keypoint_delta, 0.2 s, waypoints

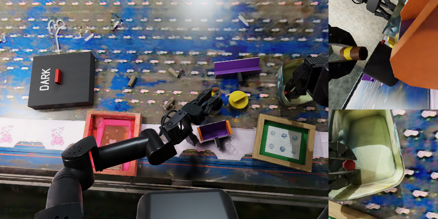R 452 981 358, 0 100 -1, 4 -1 -100, 23. L 132 913 342, 67 22 71, -70 49 52, 28. Camera 1015, -8 95 29, 100 8 0

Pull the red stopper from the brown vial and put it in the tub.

R502500500500500477498500524 L500500500519486486480514514
